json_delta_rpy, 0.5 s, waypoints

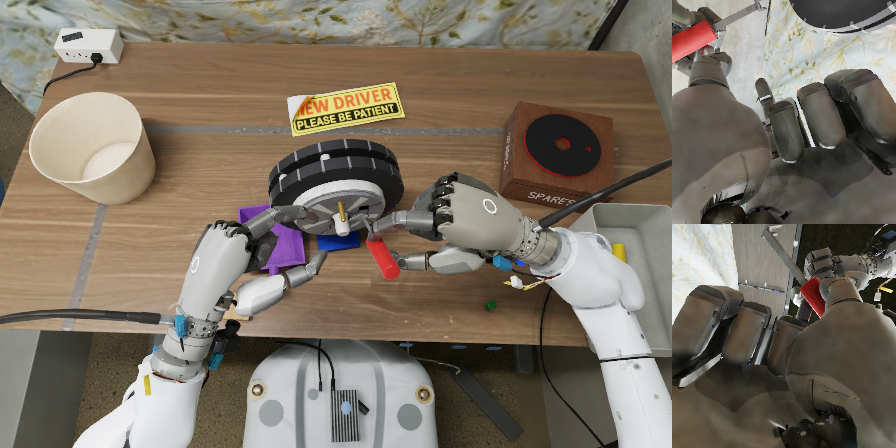R 356 -47 326, -4 90 -44, -49 -40 -77, 17, tips -33 -159 232, -31 -185 232, -9 -152 134, 12 -153 130, 32 -156 123. L 364 31 333, 41 -86 -29, 86 26 44, 31, tips -54 149 227, -54 192 229, -23 155 128, -2 156 126, 18 165 120. Camera 163 4 823, 41 0 -91, 0 -100 0

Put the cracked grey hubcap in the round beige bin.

{"right": {"position": {"x": -0.8, "y": -4.4, "z": -51.6}, "rotation": {"roll": -18.9, "pitch": -21.4, "yaw": 2.1}, "grip": 0.00, "index": {"index_x": 0.0, "index_y": 0.1, "index_z": 0.0}}, "left": {"position": {"x": 62.2, "y": 70.7, "z": -102.3}, "rotation": {"roll": 4.4, "pitch": 22.1, "yaw": 5.8}, "grip": 0.24, "thumb": {"thumb_x": 1.8, "thumb_y": 3.6, "thumb_z": -1.0}, "index": {"index_x": 1.8, "index_y": -4.9, "index_z": -1.0}}}
